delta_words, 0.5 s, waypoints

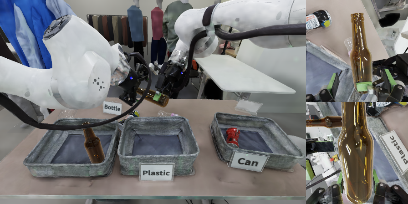R 33 300 458, -43 70 -57, 42 71 56, 54. L -27 262 466, 43 71 56, 43 -70 57, 87. Camera 494, 1 56 83, 100 -3 0

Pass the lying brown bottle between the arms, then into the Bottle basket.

R right 0 close 40 L right 22 down 34 away 30 tipaway 0 open 1
